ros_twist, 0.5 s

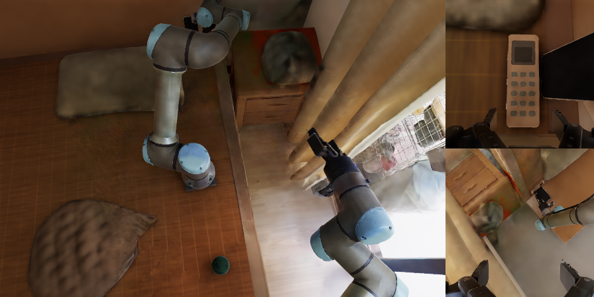R 376 243 514, 6 91 -42, -72 33 61, 87. L 169 1053 49, -21 1 -98, 8 100 0, 71. Camera 29 -19 1284, 8 35 -93, 98 -22 0

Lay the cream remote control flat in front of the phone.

right_twist: {linear: {x: 0.000, y: 0.000, z: 0.000}, angular: {x: 0.00, y: 0.00, z: 0.00}}
right_gripper: {position: 0.087}
left_twist: {linear: {x: 0.019, y: -0.002, z: 0.118}, angular: {x: 0.00, y: 0.00, z: 0.00}}
left_gripper: {position: 0.070}
